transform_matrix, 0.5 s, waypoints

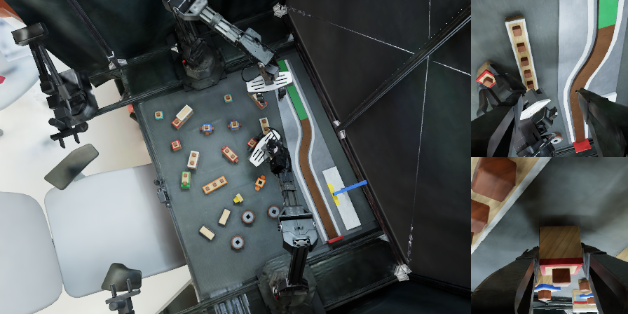R 78 76 21, -24 44 -86, -87 -50 -1, 31. L 182 159 188, 10 -26 -96, 97 -18 15, 47. Camera -107 -197 1349, 8 18 -98, 93 -37 1
right matrix: 0.437 -0.867 -0.242 0.078 -0.745 -0.499 0.442 0.076 -0.504 -0.013 -0.864 0.021; gripper: 0.031
left matrix: 0.211 0.972 0.103 0.182 0.950 -0.179 -0.255 0.159 -0.229 0.152 -0.961 0.188; gripper: 0.047

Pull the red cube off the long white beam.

right matrix: 0.438 -0.865 -0.245 0.075 -0.743 -0.501 0.443 0.075 -0.506 -0.012 -0.862 0.020; gripper: 0.000
left matrix: 0.211 0.973 0.092 0.183 0.955 -0.185 -0.233 0.162 -0.210 0.137 -0.968 0.180
